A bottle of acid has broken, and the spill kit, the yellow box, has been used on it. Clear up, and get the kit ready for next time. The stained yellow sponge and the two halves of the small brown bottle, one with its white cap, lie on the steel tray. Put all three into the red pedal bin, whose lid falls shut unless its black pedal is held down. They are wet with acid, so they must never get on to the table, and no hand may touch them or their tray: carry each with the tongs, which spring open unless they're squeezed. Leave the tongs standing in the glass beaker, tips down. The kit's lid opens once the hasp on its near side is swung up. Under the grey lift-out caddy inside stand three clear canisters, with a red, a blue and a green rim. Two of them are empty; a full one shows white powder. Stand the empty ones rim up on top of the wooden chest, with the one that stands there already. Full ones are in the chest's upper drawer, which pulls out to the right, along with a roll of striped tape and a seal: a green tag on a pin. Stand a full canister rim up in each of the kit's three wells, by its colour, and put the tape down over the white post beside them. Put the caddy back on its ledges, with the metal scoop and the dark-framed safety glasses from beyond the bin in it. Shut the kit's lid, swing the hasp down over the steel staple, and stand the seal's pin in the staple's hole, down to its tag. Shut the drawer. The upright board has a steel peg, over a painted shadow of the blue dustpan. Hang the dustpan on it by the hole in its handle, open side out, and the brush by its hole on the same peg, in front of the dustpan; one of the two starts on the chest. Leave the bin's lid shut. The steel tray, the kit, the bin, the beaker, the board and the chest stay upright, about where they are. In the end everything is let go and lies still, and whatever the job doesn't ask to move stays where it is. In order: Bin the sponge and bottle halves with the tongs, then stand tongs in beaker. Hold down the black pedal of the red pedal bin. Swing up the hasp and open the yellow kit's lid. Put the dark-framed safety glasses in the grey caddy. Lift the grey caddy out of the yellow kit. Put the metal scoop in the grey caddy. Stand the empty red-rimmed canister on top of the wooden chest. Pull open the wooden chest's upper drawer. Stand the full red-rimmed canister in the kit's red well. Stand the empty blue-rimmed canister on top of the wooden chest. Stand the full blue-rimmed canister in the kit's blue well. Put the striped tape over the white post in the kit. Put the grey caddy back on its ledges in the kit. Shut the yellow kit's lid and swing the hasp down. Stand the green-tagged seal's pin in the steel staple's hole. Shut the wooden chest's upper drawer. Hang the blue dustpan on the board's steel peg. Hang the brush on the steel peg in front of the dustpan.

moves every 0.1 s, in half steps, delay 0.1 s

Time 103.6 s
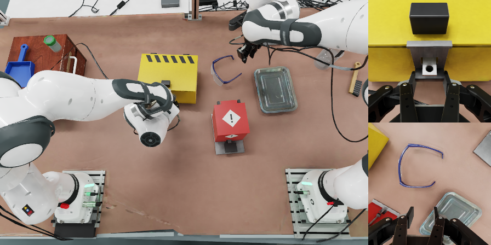C571 R559718398500599488583506556042e614606310 L470743363505567574600501492045e405602290

R418538524501516520500
R410540525500518522500
R405544525500520522500
R410542525499520521500
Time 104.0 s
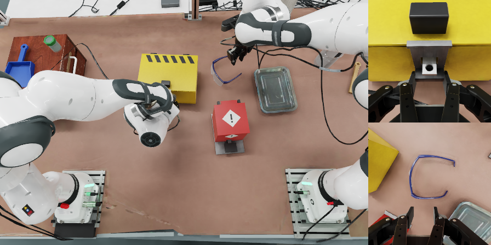C571 R547723399490599487586515549042e612609313 L470743363505567574600501492045e405602291

R431534524501514515500
R441528525501512515500 Le494500510
R447522524500512513500 Le494500510
R458516523502512513500
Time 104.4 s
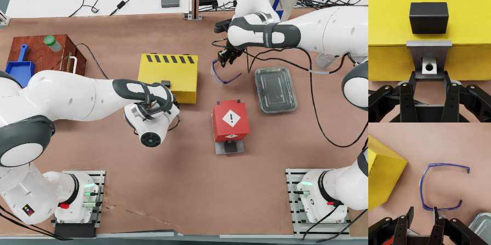C571 R538728399483598487587521544042e609613317 L470743363505567574600501492045e405603291

R460514523503510510500
R463514521503508510500 L500498504
R467512519503508510500 L500498504
R470512520502508508500 L500498504
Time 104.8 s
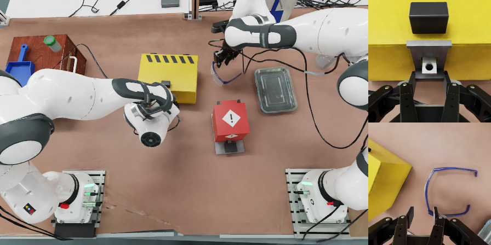C571 R534730400479597487588524541042e608615318 L470743363505567574600501492045e405603292

R472512521502508508500 L500498504
R472510521502508508500 L500498504
R471510519502508508500 L500498504
R476510519502506508500 L500498504
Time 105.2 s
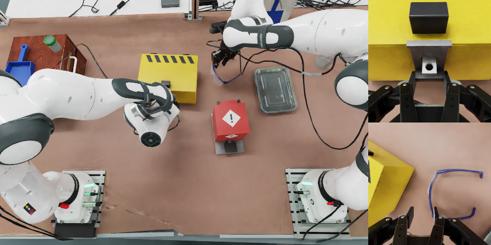C571 R531731400477596487588526539042e608616319 L470743363505567574600501492045e405603292

R480508519503504505500 L500498504
R485504519503504505500 L500498504
R488502520504504504500 L500498504
R489502519504504504500 L500498504
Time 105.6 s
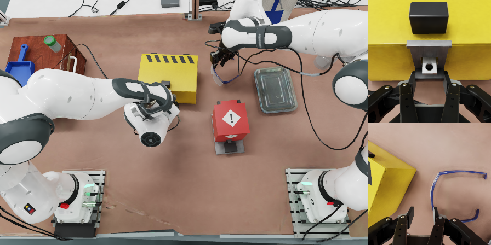C571 R530732400476596487588527538042e607617320 L470743363505567574600501492045e405603292

R491502518504504504500 L500498504
R494502514 L500498504
R496502509 L500498504
R498502505 L500498504
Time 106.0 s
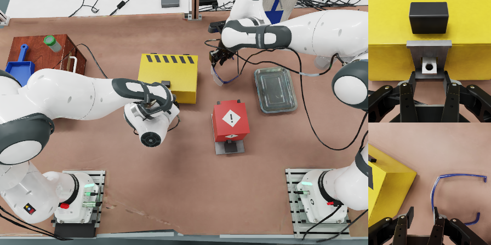C571 R529732402475596489588528538042e607617320 L470743363505567574600501492045e404603292

L500498504
L500498504
L500498504
L500498504
R500522500 L499496498493500499490
R500544500500502500500 L499494494482500500490
R497562499 L497492486467500501490
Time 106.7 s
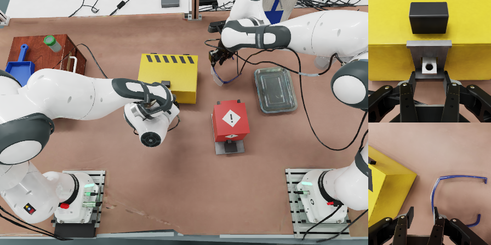C571 R528734403474596489588528537042e607619321 L470743363505568573600501492045e404602292

R496572497499504498500 L498488479453500501490
R498568496 L497486477455500500490
R498558496 L497486477462500499490
R500548500 L498484479470500497490
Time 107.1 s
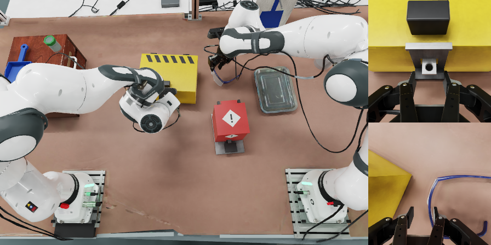C571 R528744402474596489589529535042e605623324 L469743361502582557600502492045e400601293

R501542502 L500484478472500498490
R502536504 L500482478472500498490
R502534504 L501478475471500497490
R499530503 L501476475473502496490
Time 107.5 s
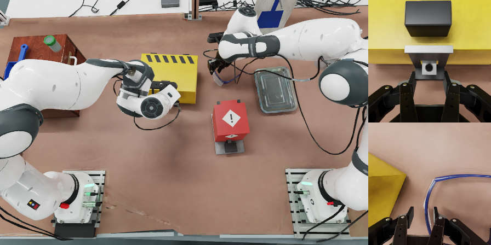C571 R528750402473596489589529534042e604626326 L469743359500590544600503493045e398600293

R499526503 L501476475473502496490
R501522502 L500470473470500497490
R502518504 L502466472465500497490
R502512504 L501460475468500498490
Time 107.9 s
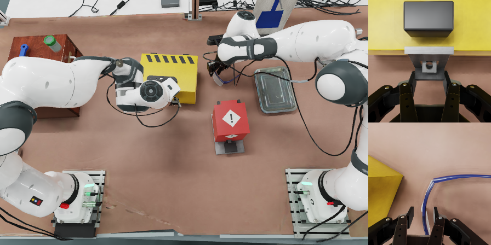C571 R527754402473596489590529534042e604628327 L468741356500596527600502492045e395600294

R502506504 L503456480472500498490
R502502504 L507446487479498497490
R504502503 L511434495483498497490
R503502501502496499460 L513412503490498498490
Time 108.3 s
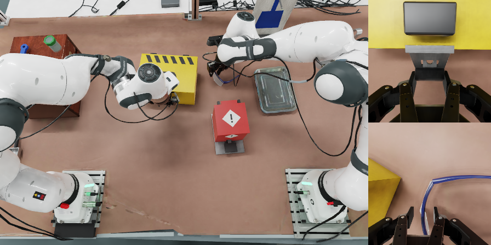C571 R527754402474596489590529534042e604629327 L467738353500599511600502491045e392598294

R503502501502496499460 L513394509496496497490
R503500501500498500460 L515378521
R503500501500498500475 L516366532504498496490
R503500501500498500491 L516390532507498496490
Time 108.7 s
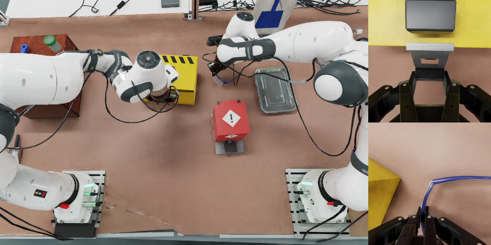C571 R528755402474596489589528535008e603629327 L467728353498600506600502491045e390596290

R502500499500498500493 L518390540509498495490
R502500499500500500493 L517390547509498495490
R502500499500500500493 L516408541506498495490
L517402552508498494490
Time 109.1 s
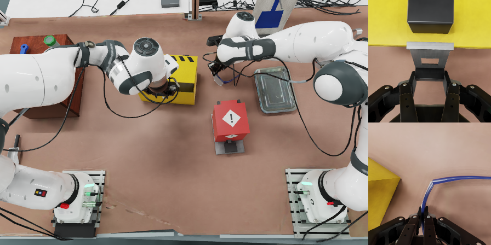C571 R528755402474596489589528535008e603629327 L467719356498600507600503491045e388594285

L517396561508498494490
L518410554508498494490
L518404563511500495490
L519400569512500494490
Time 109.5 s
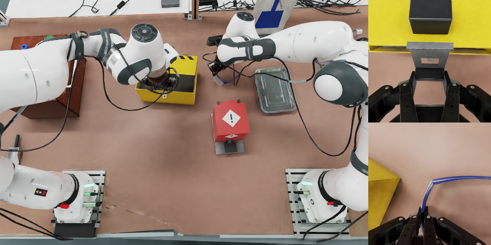C571 R528755402474596489589528535008e603629327 L468709362498600507600503491045e388594284

L516414559511500495490
R502478499 L518406567514500493490
R501454497 L518400571517500494490
R504416494 L517392583521500494490
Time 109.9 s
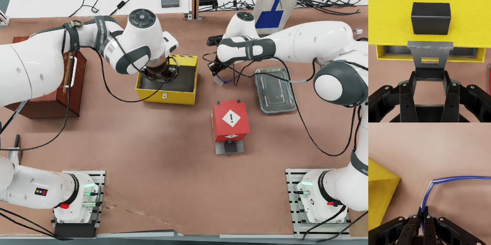C571 R527754403474596490589528535008e603627326 L469701368499600509600502492045e387594284

R504380487 L519386596524500495490
R510366475 L519394600524500495490
R512366467 L519404600524502495490
R517384458 L517420592521502496490
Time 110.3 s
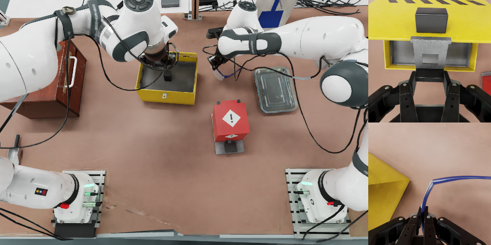C571 R527738404474596491588528538008e605622322 L469690377500599517600502492045e387594285

R519396453495506498493 L517428597521500496490
R520400447493506499493 L520430606521500496490
R519424453494506501493 L518440594518500495490
R518428455494506501493 L518446598520500495490
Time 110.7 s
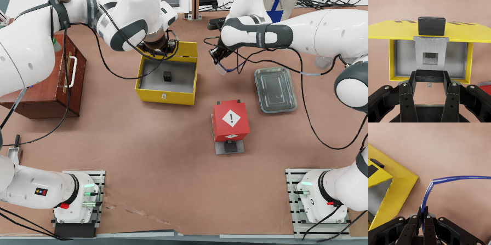C571 R528724401474596491588527538008e607614317 L470683386500597523600502492045e387595287

R517436458496506500493 L519450600520500495490
R514450461494506501493 L516458590518500495490
R512450462494506501493 L516462590518500495490
R512454462494506501493 L515466587518498495490
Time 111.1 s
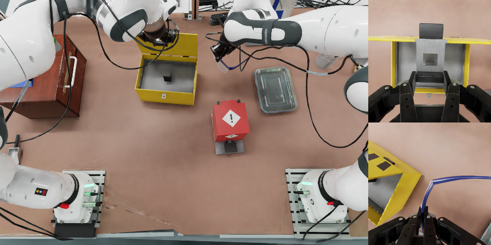C571 R529717399474596491588527538008e609610313 L471679394501596527600501491045e388596291

R512460467496506500493 L515470578518498495490
R511468470496506500493 L515474573518498495490
R511478470496506500493 L514476567518498495490
R511484472493506499493 L514478563516498496490
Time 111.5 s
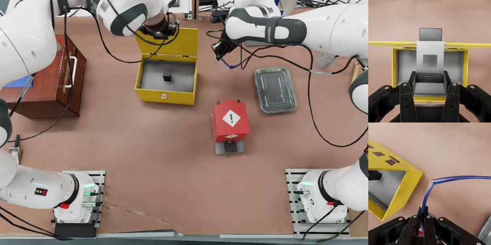C571 R529714398474596491588527539008e610608311 L472677400502595531600501491045e388597293

R509488473493506499493 L512480559516498496490
R510488475494506501493 L512482559514496497490
R509488478496506500493 L512482555514496497490
R508488480496506500493 L512482555514496497490
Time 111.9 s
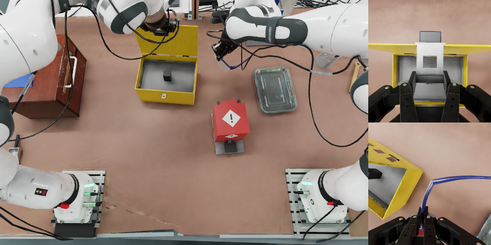C571 R529713397474596490589528537008e610608311 L472676403502594534600501490045e388598294

R507490483 L511484553514496497490
R504494489 L511484548513496498490
R501498497 L510486542512496496490
L511486539512498496490
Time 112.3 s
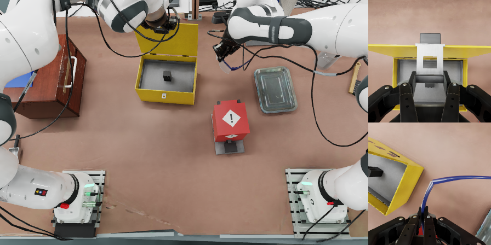C571 R530712394474596489589528535008e611606309 L472676405502594535600501491045e389599295

R497504504 L511488535510498497490
R497504504 L511488535510498497490
R497502504 L511488535510496497490
R497502504 L511488535510496497490
R497502504 L511488535510496497490
R497502504 L510488533510496497490
R497502504 L510488533510496497490
R497502504 L510488533510496497490
R497502504 L510488533510496497490
R497502504 L510488533510496497490
R497502504 L510488533510496497490
R497502504 L510488533510496497490
R497502504 L510488533510496497490
R497502504 L510488533510498497490
R497502504 L510488533510498497490
R496500504 L510488533510498497490
R496500506 L510488533510498497490
R496498506 L510488533510498497490
R497500504 L510488533510498497490
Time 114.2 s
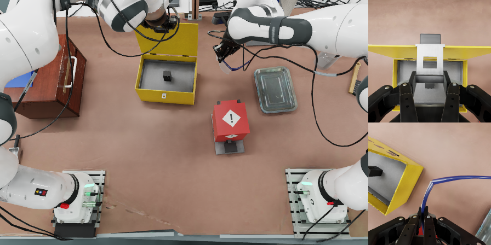C571 R530712394474596489589528535008e611606309 L472676406502593535600501491045e389599296

L510488533510498497490
L510488533510496497490
L510488533510496497490
L512486541510496497490
L512484550510496497490
L512484555510498497490
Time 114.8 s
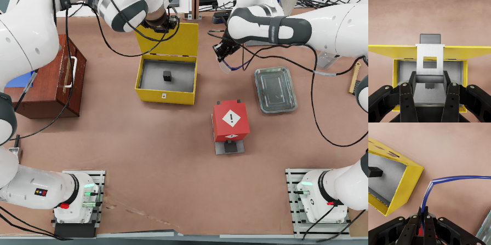C571 R530712395474596489589528535008e611606310 L472675406502593536600501491045e389599296

L513482556510498497490
L513484552508498498490
L514484549508498498490
L512484541506498499490
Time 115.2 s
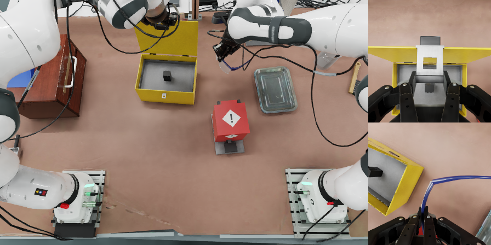C571 R530712395474596489589528535008e611606310 L472675410503593537600501491045e389600298

L511486535506498499490
L511486530506498499490
L512486528506498499490
L511486526506498499521
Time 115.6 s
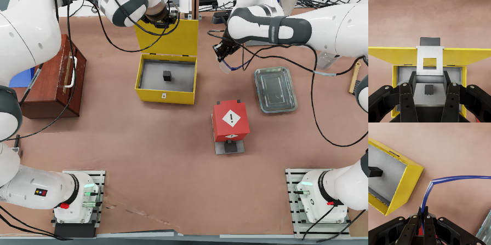C571 R530712395474596489589528535008e611606310 L472675411503593537600500491045e389601299

L511486526506498499521
L511486526506498499521
L515486526506500499514
L526484516505502497500
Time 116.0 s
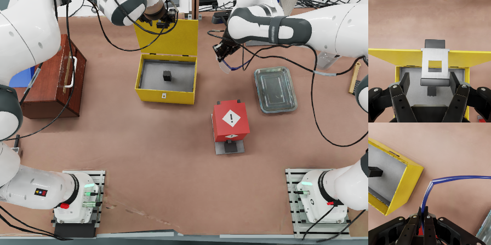C571 R530712395474596489589528535008e611606310 L470675413501593537600502493066e390601299

L530486507505502497500
L523490502
L512496501
hold
